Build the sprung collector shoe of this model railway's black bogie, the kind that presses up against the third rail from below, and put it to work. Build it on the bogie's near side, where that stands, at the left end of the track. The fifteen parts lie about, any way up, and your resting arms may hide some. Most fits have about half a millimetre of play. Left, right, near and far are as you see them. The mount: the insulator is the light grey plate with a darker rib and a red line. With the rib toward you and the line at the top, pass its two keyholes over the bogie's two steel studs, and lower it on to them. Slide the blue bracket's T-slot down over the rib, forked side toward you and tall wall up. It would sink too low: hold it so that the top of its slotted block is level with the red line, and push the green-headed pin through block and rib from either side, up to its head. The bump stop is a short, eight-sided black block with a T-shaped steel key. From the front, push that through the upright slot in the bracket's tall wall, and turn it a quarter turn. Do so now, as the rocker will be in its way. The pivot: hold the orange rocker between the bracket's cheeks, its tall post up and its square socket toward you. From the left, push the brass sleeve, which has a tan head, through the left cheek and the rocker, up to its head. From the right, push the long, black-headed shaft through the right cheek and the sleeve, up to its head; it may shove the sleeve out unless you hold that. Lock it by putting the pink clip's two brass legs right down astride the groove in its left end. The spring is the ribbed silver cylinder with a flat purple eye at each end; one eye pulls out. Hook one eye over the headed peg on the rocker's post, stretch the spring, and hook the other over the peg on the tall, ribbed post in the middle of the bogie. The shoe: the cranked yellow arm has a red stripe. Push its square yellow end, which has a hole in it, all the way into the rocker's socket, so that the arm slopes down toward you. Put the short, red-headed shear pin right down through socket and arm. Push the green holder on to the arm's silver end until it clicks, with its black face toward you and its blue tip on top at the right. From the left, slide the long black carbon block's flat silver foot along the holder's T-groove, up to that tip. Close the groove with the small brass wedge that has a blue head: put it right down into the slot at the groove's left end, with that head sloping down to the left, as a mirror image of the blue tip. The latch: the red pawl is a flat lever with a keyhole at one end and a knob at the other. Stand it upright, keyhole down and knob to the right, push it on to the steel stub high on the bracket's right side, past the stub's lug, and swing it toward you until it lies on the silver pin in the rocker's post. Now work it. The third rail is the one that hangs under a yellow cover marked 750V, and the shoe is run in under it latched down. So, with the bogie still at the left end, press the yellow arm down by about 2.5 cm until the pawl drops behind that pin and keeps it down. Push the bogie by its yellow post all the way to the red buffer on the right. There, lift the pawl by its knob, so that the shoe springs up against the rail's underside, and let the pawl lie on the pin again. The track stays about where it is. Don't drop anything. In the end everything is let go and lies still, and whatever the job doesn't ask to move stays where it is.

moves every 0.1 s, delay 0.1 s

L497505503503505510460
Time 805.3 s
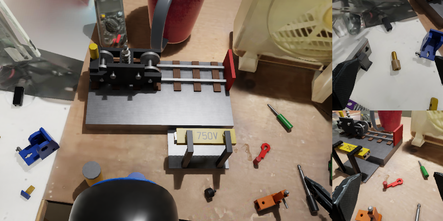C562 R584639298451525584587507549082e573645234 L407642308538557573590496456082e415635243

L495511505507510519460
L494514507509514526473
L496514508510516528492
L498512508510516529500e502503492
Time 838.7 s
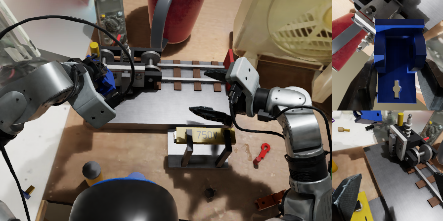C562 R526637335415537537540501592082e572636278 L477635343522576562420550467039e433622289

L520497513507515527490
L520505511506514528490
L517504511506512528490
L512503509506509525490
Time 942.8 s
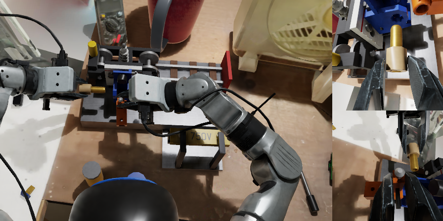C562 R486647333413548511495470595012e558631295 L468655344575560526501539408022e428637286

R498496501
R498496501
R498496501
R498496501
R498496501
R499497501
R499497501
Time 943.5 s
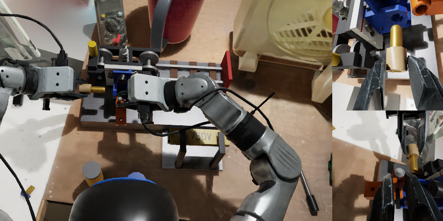C562 R486647333413548511495469595012e558631295 L468655344575560526501539408022e428637286

R499498500
R500498500
hold
hold
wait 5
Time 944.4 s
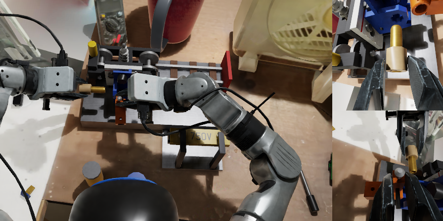C562 R485646333413548511494469595012e558631295 L468655344575560526501539408022e428637286

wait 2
R500500502
R500500503
R500500504
R498499503
R498499503
R498499503
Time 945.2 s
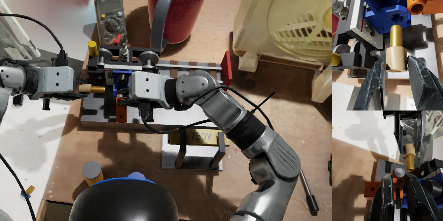C562 R486646334413548511495469595012e557631295 L468655344575560526501539408022e428637286

R500500503
R501500502
R502500501
R502500501500501500490
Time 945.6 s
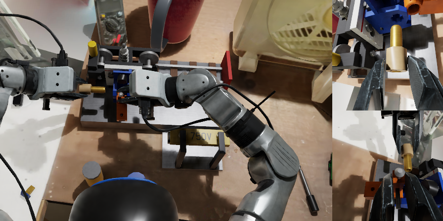C562 R486646335413548511495469595012e557631295 L468655344575560526501539408022e428637286

R501500502500503500490
R500500503500504500490
R499501503500504500490
R499501504500505500490
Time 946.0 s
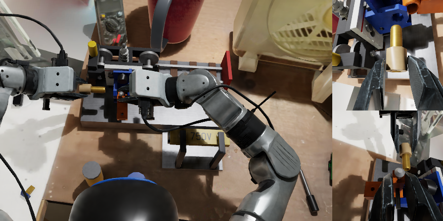C562 R486646336413548514497467595012e557630295 L468655344575560526501539408022e428637286

R499501503500504500490
hold
hold
hold
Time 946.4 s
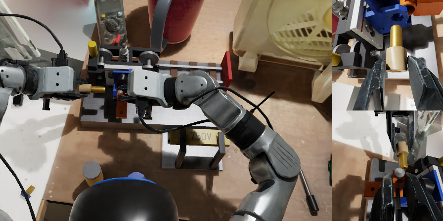C562 R486646337414548517500467594012e557630295 L468655344575560526501539408022e428637286

hold
R500500502
R500500504
R500500505
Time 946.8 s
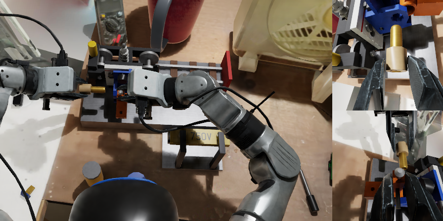C562 R486646337414548517501467594012e557630295 L468655344575560526501539408022e428637286

R498499505
R498499506500499500490
R498499506
R498500505
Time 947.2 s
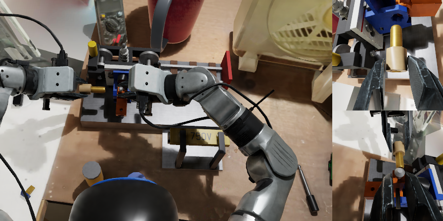C562 R486646339413547517502469595012e556630296 L468655344575560526501539408022e428637286

R499500505
R499500503
R499500502
R498501500
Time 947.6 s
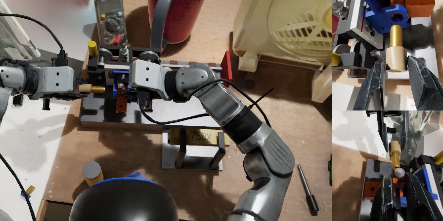C562 R486645340413547517502469595012e555630297 L468655344575560526501539408022e428637286

R498501500
R498501499
R498501499
R498500499
R498500499
R498501499
R498501499
R498500499
R498500499
R498501499
R498501499 L503503500499500500490
R498500499 L507506499498501499490
R498500499 L508506499
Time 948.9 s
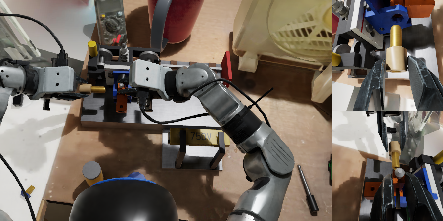C562 R486645340413547517502469595012e555631297 L469655344575560526501539408022e428637286

R498501499 L508505499
R498500499 L506504499
R498500499 L506504499
R498501499 L504503499
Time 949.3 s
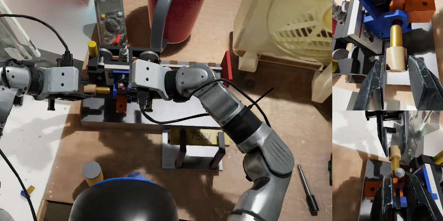C562 R486645340413547517502469595012e555631297 L471655344576560526501538408022e429638286

R498501499 L503503499
R498500499 L502503499
R498500499 L501503499
R498501499 L501503499
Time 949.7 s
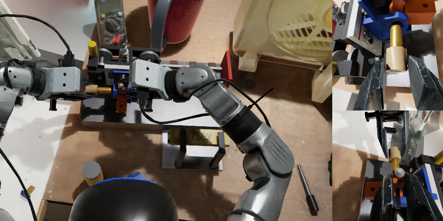C562 R486645340413547517502469595012e555631297 L472656344576560525501538407022e429638286

R498501499 L501503499
R498500499 L501503499
L501503499
R498501499 L501503499
R498500499 L501502500
R498500499
R498500499
R498500499
R498501499
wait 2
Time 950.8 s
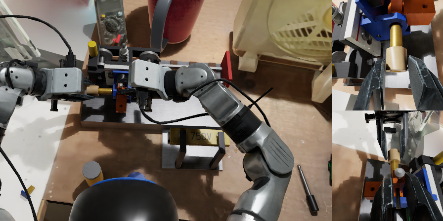C562 R486645340413547517501469595012e555630297 L472656344576560525501538407022e429638286

hold
hold
hold
hold
L499501500
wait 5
L501501500
